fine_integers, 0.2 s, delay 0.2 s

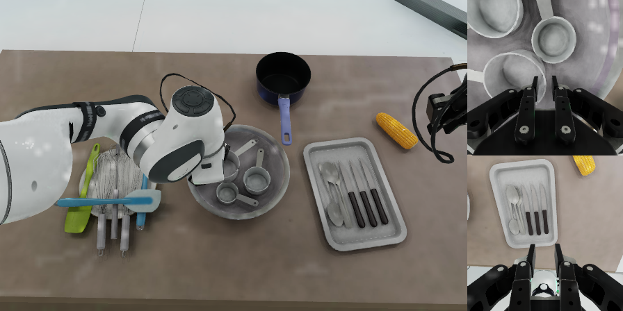R 450 -385 314, 0 0 -100, 7 -100 0, 27. L 455 59 46, 3 -3 -100, -80 60 -4, 23. Camera 143 -4 790, 45 1 -89, 3 -100 0
44950,-38548,31407,31389,1131,-44,2742,45503,5948,4591,-14001,27938,-655,2339

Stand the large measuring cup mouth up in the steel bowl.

44940,-38554,31423,31389,1121,-48,2738,45293,7564,15505,-17584,26021,-222,3624
